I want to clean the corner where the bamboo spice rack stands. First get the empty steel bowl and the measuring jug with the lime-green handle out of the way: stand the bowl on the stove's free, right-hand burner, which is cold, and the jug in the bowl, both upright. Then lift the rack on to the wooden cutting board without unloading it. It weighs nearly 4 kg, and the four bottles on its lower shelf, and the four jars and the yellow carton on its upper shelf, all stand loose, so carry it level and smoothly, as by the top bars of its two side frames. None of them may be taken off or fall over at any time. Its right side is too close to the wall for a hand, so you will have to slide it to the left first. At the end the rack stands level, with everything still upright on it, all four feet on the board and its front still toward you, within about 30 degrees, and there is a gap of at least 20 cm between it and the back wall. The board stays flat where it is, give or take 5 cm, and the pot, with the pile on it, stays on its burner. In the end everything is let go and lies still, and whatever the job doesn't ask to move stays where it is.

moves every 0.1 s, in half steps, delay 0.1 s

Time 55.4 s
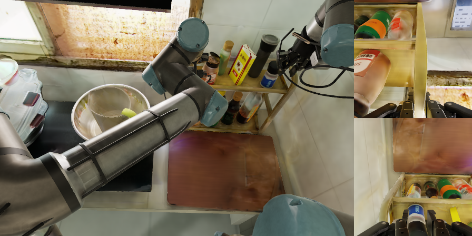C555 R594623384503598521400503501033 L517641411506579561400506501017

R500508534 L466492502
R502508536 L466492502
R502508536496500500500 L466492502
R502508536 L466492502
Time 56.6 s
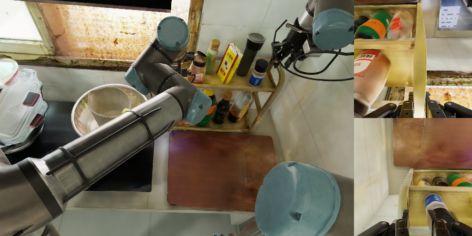C555 R595626396504598517400504501033 L505641411506579561400506501017

R499506524 L480492502
R499506524 L480492502
R499506522 L482492502
R500506520498500502500 L484492502
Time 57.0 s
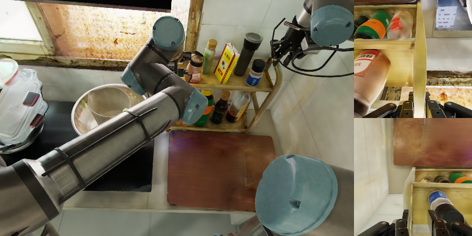C555 R595626399504599516400504501033 L503641411506579561400506501017

R500504518 L486492502
R500504516 L486492502
R500504516 L488492503
R500504514498500500500 L488492503
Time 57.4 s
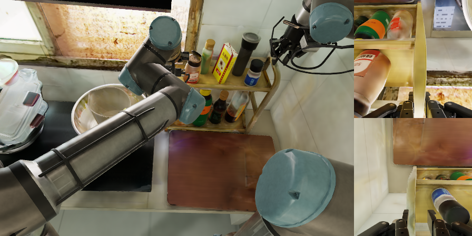C555 R595627401503599515400503501033 L501641411506579561400506501017

R498504514 L488492503
R499502510 L492492503
R499502510 L492494503
R501502508 L492494503
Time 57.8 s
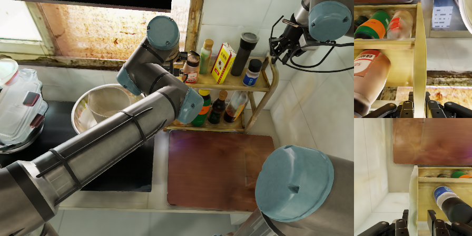C555 R595627402503599515400503501033 L500641411506579561400507501017

R501502508 L492496503
R501504508 L492496503
R499504510 L492496501
R499504510498500500500 L494496501
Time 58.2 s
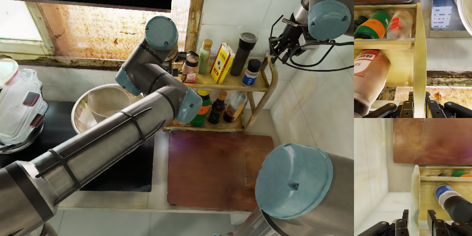C555 R595627403504599515400503501033 L499641411506579561400507501017

R499502510 L494496501
R499502510 L494496501
R501502508 L492498503
R501502508 L492498503
